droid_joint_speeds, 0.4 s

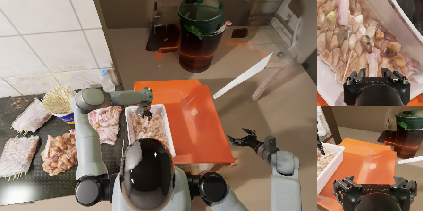R joints -143 47 111 121 55 -32 -50, 298 -459 237, 74 33 -59, 38 -92 -3, 102. L joints 143 77 -74 -82 21 -44 34, 496 46 18, 0 1 -100, 46 89 1, 40. Camera -91 -23 1201, 51 -1 -86, -3 -100 0

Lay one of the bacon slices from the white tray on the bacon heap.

[0.00, 0.00, 0.00, 0.00, 0.00, 0.00, 0.00, 0.00, 0.01, 0.01, 0.02, 0.02, 0.05, 0.00, -0.06, 0.61]
